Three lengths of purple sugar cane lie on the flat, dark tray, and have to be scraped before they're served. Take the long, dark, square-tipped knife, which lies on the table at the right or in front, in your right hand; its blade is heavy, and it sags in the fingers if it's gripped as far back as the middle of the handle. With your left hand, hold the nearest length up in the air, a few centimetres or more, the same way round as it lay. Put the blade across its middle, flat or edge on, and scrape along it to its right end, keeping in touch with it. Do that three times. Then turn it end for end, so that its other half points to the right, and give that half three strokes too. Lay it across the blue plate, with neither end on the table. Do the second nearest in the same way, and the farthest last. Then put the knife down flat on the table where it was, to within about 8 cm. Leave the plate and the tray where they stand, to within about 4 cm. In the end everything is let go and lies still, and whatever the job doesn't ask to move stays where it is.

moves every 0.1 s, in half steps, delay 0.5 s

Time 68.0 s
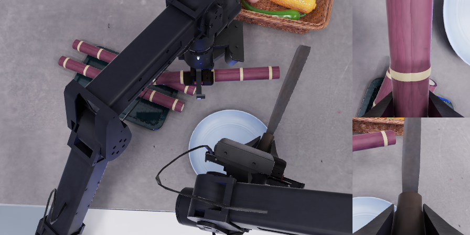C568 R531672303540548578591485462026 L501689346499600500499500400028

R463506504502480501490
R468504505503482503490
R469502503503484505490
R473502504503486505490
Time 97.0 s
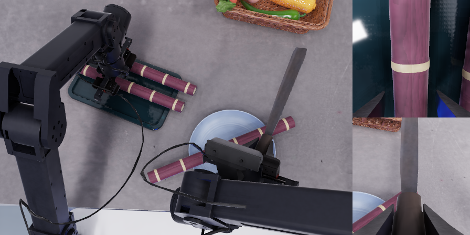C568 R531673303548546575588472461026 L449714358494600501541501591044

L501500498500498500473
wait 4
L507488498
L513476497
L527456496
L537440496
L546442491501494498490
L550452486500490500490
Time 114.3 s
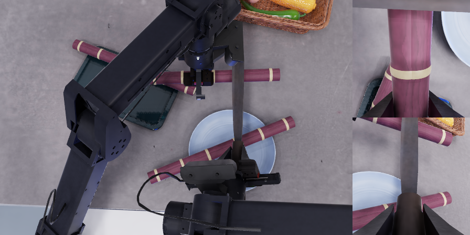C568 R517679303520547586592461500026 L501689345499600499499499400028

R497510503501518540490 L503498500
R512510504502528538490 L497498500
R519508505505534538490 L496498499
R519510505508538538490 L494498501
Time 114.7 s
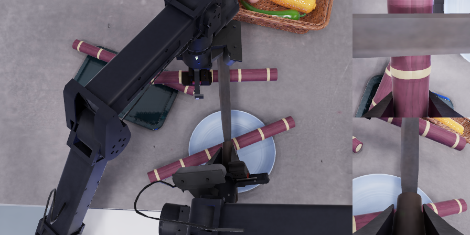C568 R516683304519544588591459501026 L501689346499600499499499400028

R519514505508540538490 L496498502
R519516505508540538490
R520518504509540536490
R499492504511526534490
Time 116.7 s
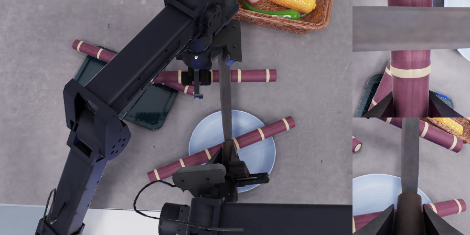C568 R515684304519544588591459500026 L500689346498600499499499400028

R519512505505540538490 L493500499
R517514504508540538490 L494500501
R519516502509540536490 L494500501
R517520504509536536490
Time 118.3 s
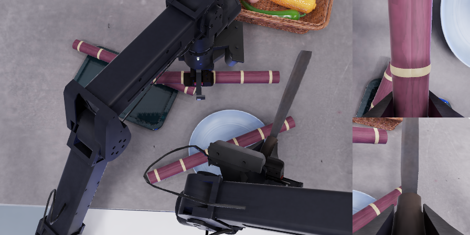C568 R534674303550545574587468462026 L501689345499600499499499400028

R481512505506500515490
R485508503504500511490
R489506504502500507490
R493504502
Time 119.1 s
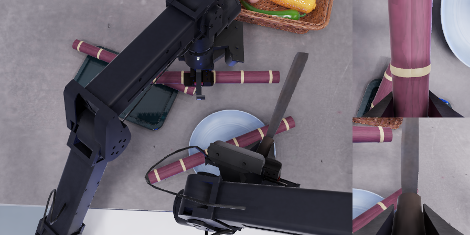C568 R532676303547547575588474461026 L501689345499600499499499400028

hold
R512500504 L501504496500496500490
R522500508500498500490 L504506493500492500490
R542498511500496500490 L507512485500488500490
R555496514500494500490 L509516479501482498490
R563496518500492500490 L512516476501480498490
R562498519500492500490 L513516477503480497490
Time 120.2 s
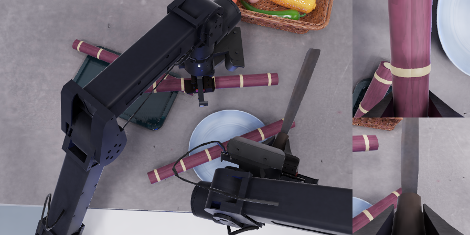C568 R543676306545547576589475463026 L502692341499600499508499400028

R553492523504490501490 L526508433503488497490
R552492525504490501490 L526508433503488497490
R549494525503490503490 L525506435501486498490
R544494525503488505490 L525508435501486498490
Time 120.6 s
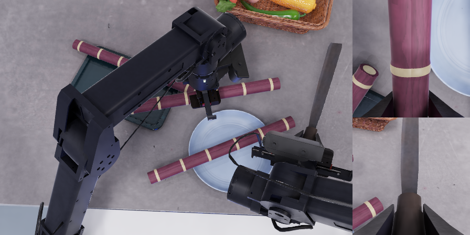C568 R557676309542548577591475467026 L504695334499600499519499402028

R528494523502488507490 L523508434501486498490
R511490522504488508490 L524508432501486498490
R492490519507490511490 L523508434501486498490
R482490516508492512490 L522510438501488498490
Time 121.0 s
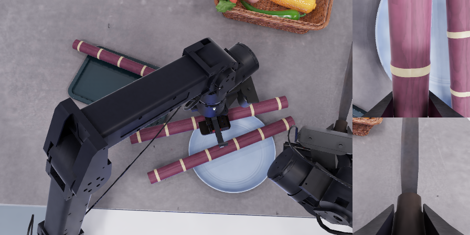C568 R571675311541547578591472469026 L508696320500600500525500403028

R477488515509494515490 L515506463501490498490
R480488515509494515490 L512516476503492497490
R480488515509494515490 L509526479501494498490
R480488515509494515490 L510526482
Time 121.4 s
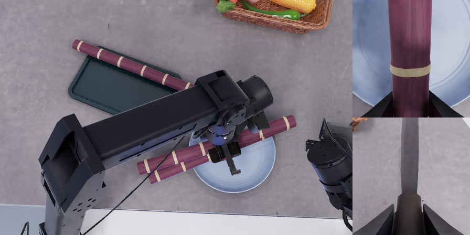C568 R578676313540547578591468472026 L512698306500600500531500405028

R484490510507496511490 L508524491
R491492505505498507490 L504526498
R495494503 L503526500
R496496505 L504522501
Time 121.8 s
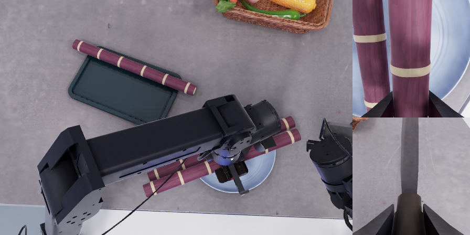C568 R578676313539547579592470473026 L514701300501600500535500406028

R497498503 L503520503
L502516501
L502516501
L502516501
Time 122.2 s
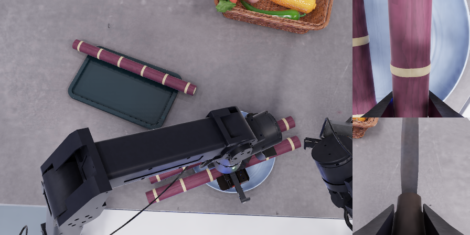C568 R576675314536547581593474474026 L515705298501600500535500406028

L502514501500498500514
L502508501500498500510
L500506500500498500508
L500506500
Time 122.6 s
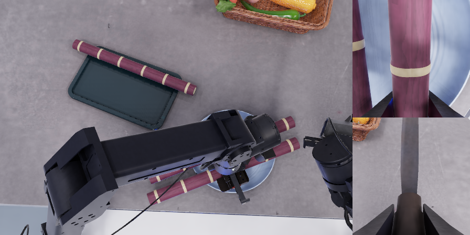C568 R576674315535546581593475474026 L515708298501600500535500406028

L500504500
hold
hold
hold
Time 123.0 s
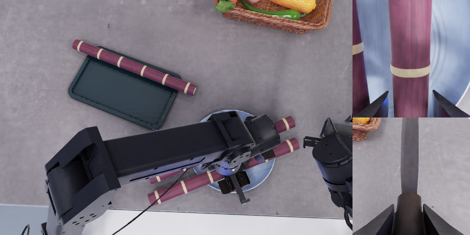C568 R576675315535547581593475474026 L515709298502600500535500406037

hold
hold
L500484500
L500468500
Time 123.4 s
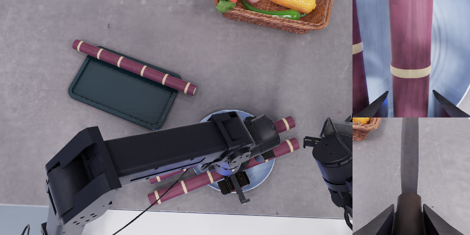C568 R576674315535547581593475474026 L515709298501600500536500407037

L492450506500502500500
L483436515502504501500
L469448532500508503507
L457464543500514503507
R493498496 L448482551500518503500
R482498493500498500490 L450490552499522502500
R473498488498496499490 L450498552499524502500
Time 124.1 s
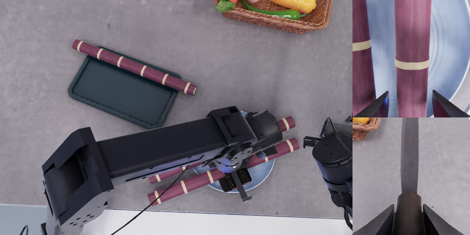C568 R576675315535547581593475474026 L515701300502600501536500407037

R470496483500498497490 L450500552499526502500
R467494481503500497490 L451498553500526500500
R468494479504500495490 L451498553500526500500
R471492479502500494490 L453498552500526500500
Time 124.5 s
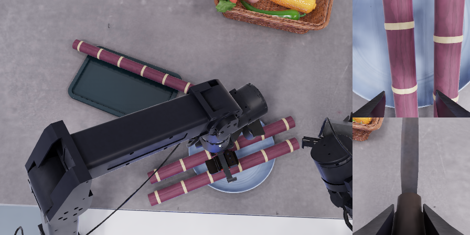C568 R573674314533547582594476477026 L507697309501600501529500404044

R471492482504500493490 L454500553500526500500
R473490483505500494490 L454500553499526502500
R474488481506500492490 L453502552497524500500
R473488483506500492490 L451502550497526500500
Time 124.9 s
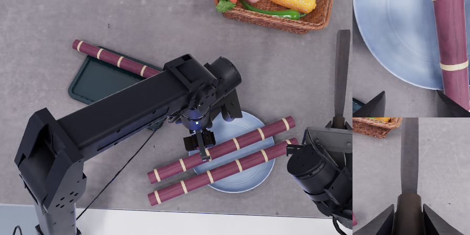C568 R564674311528549583595476482026 L497698320501600500516500401044

R474488484508500491490 L454502550497526500500
R476486485508498491490 L455502549497526500500
R476484485509496489490 L455502549497526500500
R485484490509498489490 L452502549497524500500
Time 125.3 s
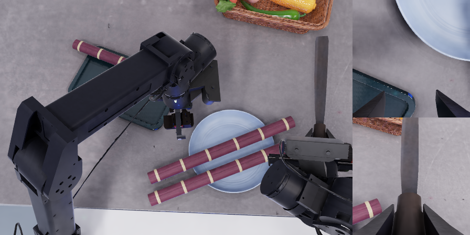C568 R555674308524550583596477486026 L488698331501600501503501400044

R494484495509500489490 L452502549497524500500
R506484499509500489490 L454502547496526502500
R513486503510500488490 L454504547496526502500
R517486504510500488490 L454504547496524502500
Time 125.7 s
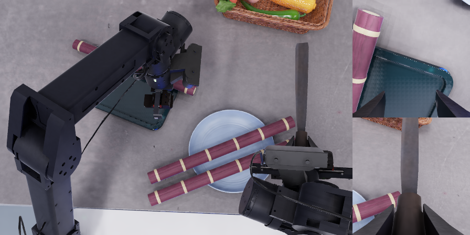C568 R546674304521551583597477490026 L479698343500600501489501401044

R517486504510500488490 L456504541496522502500
R517486504510500488490 L470502524494518501500
R516488503509500486490 L478502518496516499500
R513490503506500489490 L479502516496514499500
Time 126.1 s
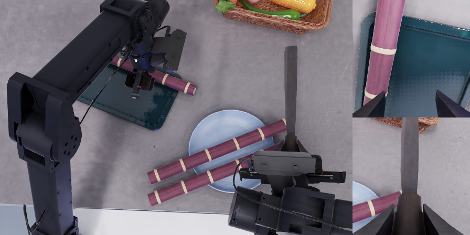C568 R543674303520551583597477490026 L470698354500600501476501403044

R507496501504500495490 L482504516496512499500
R504498501 L483504512496510499500
L488502505496508499500
L496502499496506499500
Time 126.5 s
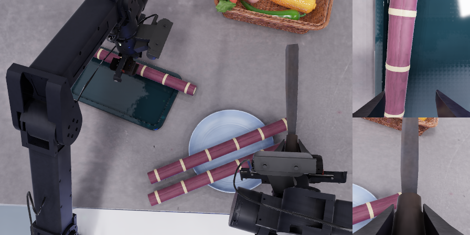C568 R544672304522548585596475490026 L463699362499600501467501406044

L496502499496506499500
L493502502496506499500
L490504502496506499500
L490504502496506499500
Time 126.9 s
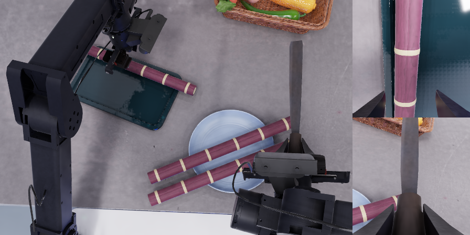C568 R545672304522547585596473489026 L459699366499600501462501408044

L493504502494506501500
L497502497496504499500
L499502492
L499502492
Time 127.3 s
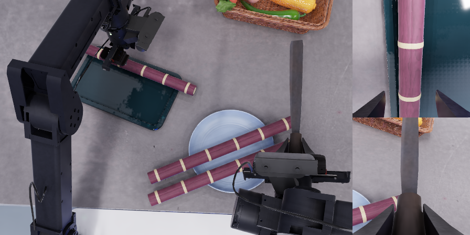C568 R545672304523547586596473489026 L458699368499600501459501409044

L501500493
L501500493
L501500493
L501498496
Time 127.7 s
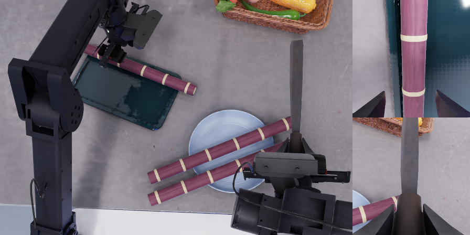C568 R545672304523547586596473489026 L457699369499600501458500409044

L501498496
hold
hold
hold
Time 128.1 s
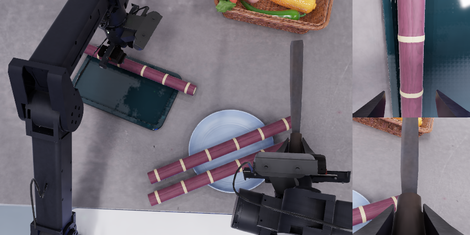C568 R545672304523547586596473489026 L457700368499600500457500410044

hold
L503512500500500503500
L504526498501500506500
L504540501504500508500
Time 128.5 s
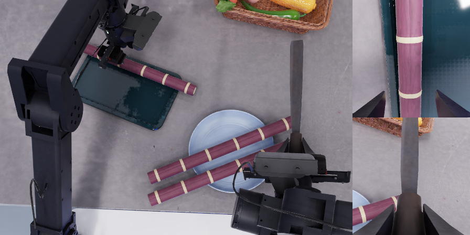C568 R545672304523547586596473489026 L457699368500600500457500410044

L507544504506500508500
L505538507506498508500
L501522508506498505500
L499520507
L499522504
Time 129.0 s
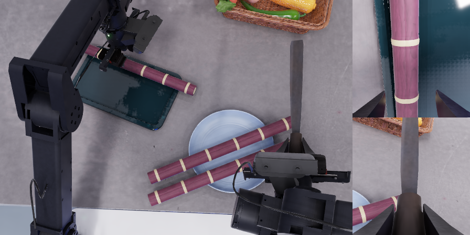C568 R545672304523547586596473489026 L457704366498600498457497410044

L498520506
L498520506
L499520504
L497518503
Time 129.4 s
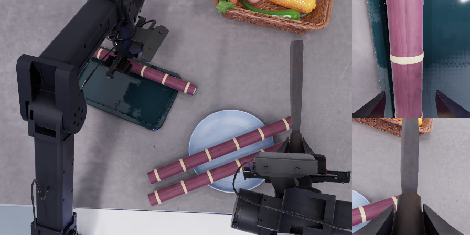C568 R545672304523547586596473489026 L458710366495600500456498410044

L497518503
L497520503
L497516503500498503460
L497510503500498503460
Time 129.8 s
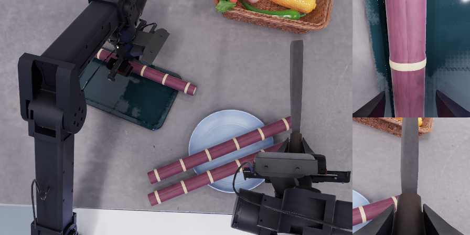C568 R545672304523547586596473489026 L458712367496600501456499410044

L497506503500498503472
L497506503500498503473
L497506503500498503473
L497506503500498503473
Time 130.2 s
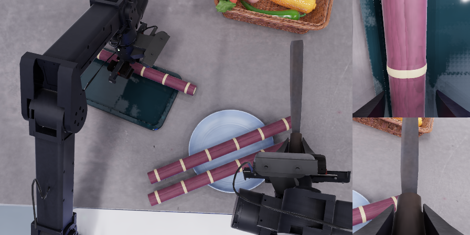C568 R545672304523547586596473489026 L458715367496600501456499410029

L497504500
L497504500
L499504502
L499504502
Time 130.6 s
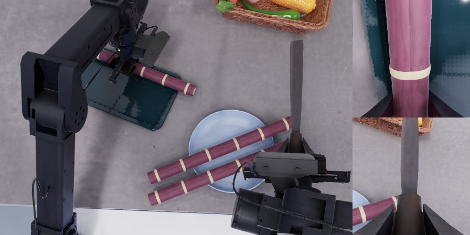C568 R545672304523547586596473489026 L458715367495600501456499410028

L497504500
hold
hold
hold
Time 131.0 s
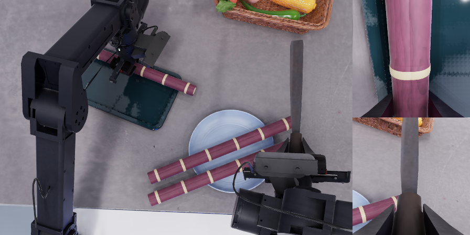C568 R545672304523547586596473489026 L458715367495600501457499410028

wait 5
L505490497
L511476493
L525454485
L539432480501498498490
L553430473501494496490
L557436472501488496490
L559450466499484494490
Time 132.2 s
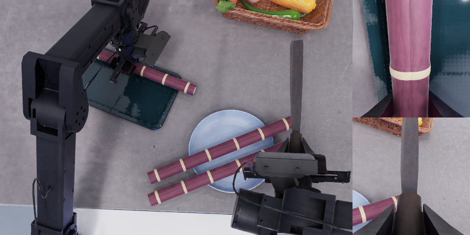C568 R545672304523547586596473489026 L458714367494600501458498409028

L564454462499480494490
L566454464501478493490
L566454464499478492490
L566454464499480492490
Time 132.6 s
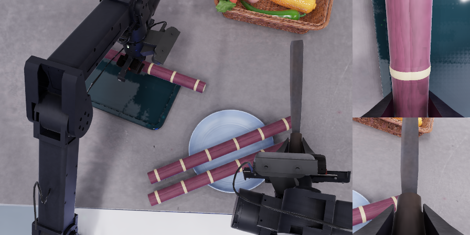C568 R545672304523547586596473489026 L466706363493600501462498408028

L566454464499480492490
L564458462498480493490
L559462463498480493490
L540472470497486495490
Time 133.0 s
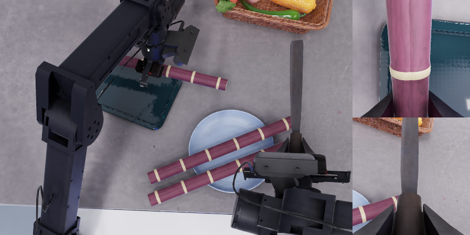C568 R545672304523547586596473489026 L478701357494600500474499404028

L533474478498488493490
L531476481499490494490
L531476481499492494490
L528476482498494496490
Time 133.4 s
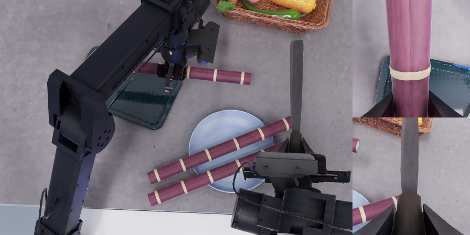C568 R545672304523547586596473489026 L490695352496600501486500401028

L521478484498494496490
L513482487498496496490
L512482489499498494490
L516482490499498494490
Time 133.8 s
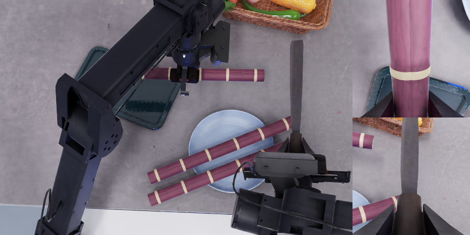C568 R545672304523547586596473489026 L496693349497600501493500400028

L517480488498498493490
L520480485498498493490
L516482487
L510484490
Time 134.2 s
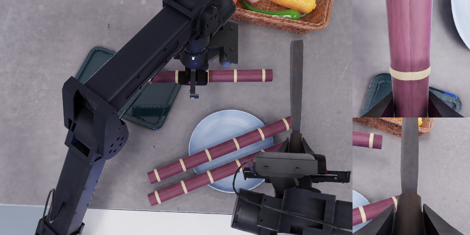C568 R545672304523547586596473489026 L498692348496600500497500400028

L506486492
L505486494
L505486494
L505486494
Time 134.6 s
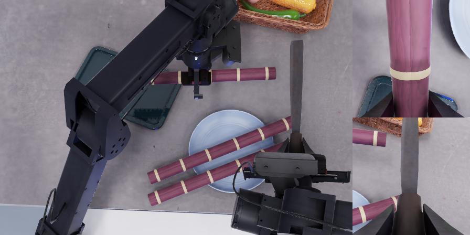C568 R545672304523547586596473489026 L500691347497600500499500400028

L504488495
L504488498
L503492500
hold
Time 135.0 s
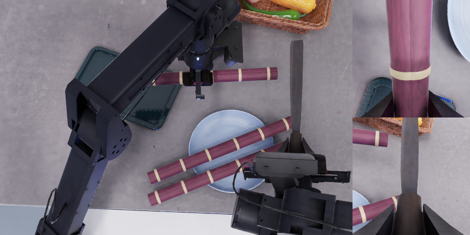C568 R545672304523547586596473489026 L501690346498600499499499400028

hold
hold
R469504500500498500490
R440510500500494500490
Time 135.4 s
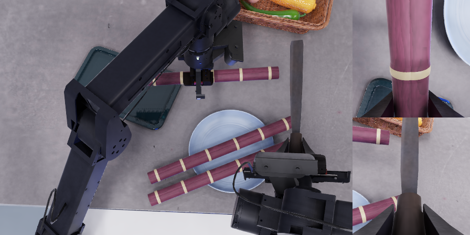C568 R545672304523547586596473489026 L501689346499600499499499400028

R420512499499492504490
R446506500501496506490
R446508500501496506490
R436510499499494504490
R422512498499492504490
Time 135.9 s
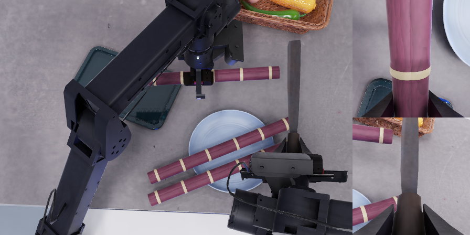C568 R541673304522546586595470491026 L501689346499600499499499400028

R444508498499496504490
R447510498499496502490
R437510498499494502490
R423512496499492504490
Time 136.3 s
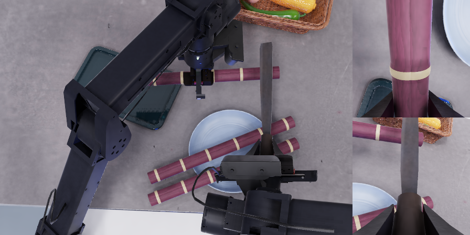C568 R529675304518546587596472495026 L501689346499600499499499400028

R444508498499494504490
R466530498
R476554498
R490544497
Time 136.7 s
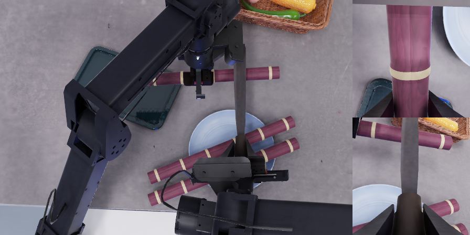C568 R517677304515546587596473498026 L501689346499600499499499400028

R505520497
R526512493493508502490
R543510494492516501490
R561510495493526499490
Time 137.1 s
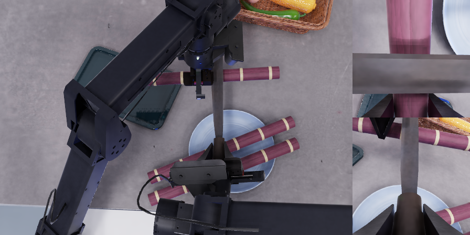C568 R509682304513546588596474500026 L501689346499600499499499400028

R565510493492532501490
R566510492492538501490 L496498502
R564510491492540501490 L496498502
R567512488492540501490
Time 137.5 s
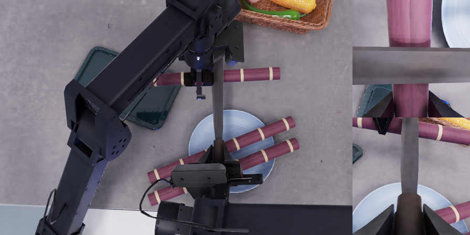C568 R512682305515544589597475496026 L502689345500600499499499400028

R568510486492540501490
R547482487490528500490
R526456487491516498490
R485462490493490496490
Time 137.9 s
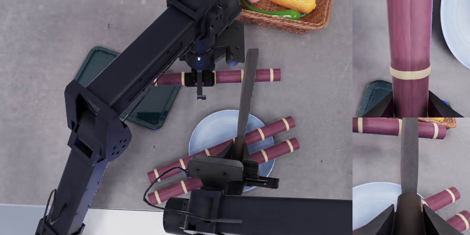C568 R523682305533544584594476476026 L502689345500600499498499400028

R458484491494472492490
R435502494495460493490
R429504499497458495490
R428506500499456494490
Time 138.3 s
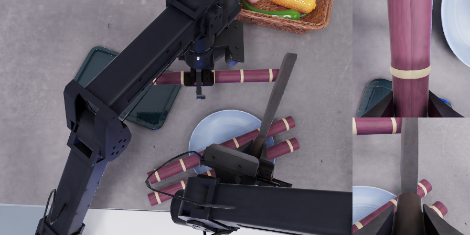C568 R529678305544546577590479461026 L501689345499600499499499400028

R426510499499456494490
R442536499498472496490
R460560501500488497490
R490548500
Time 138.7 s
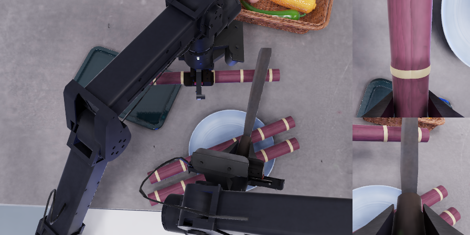C568 R519676304527547584596478481026 L501689345499600499499499400028

R505522497
R526514493492506501490
R546512494492514501490
R560512493490526500490
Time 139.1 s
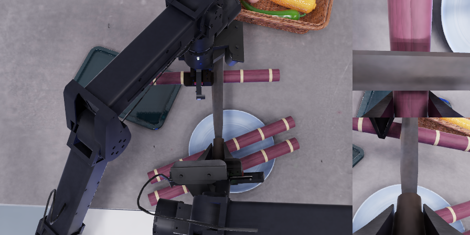C568 R509682304512545588597475499026 L501689345499600499499499400028

R565512493490534500490
R566514492492538501490
R569514489490540502490
R567512488490540502490
